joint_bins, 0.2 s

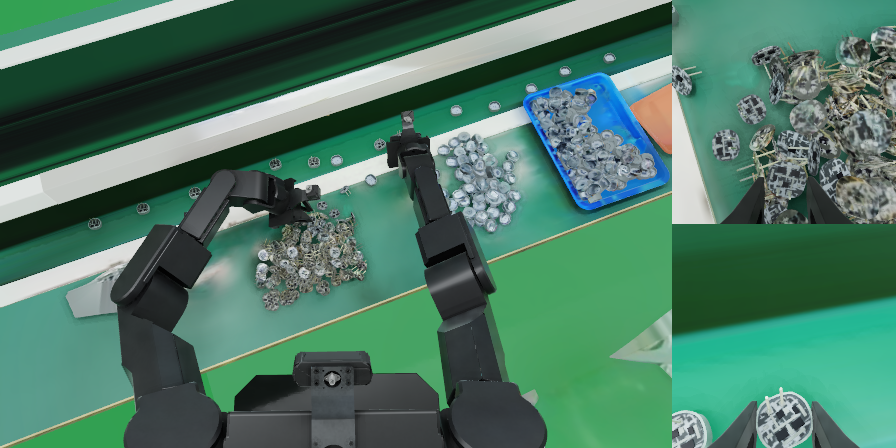R joints -50 4 30 -23 -27 0 18, 710 -173 10, 79 10 -61, 14 -99 1, 28. L joints 50 -22 -53 60 39 -64 -43, 486 57 67, -1 -60 -80, -100 2 -1, 22. Camera 27 -2 1226, 35 0 -94, -2 -100 0

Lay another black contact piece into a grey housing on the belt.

126 127 128 134 128 130 124 58 127 129 128 126 124 128 131 59
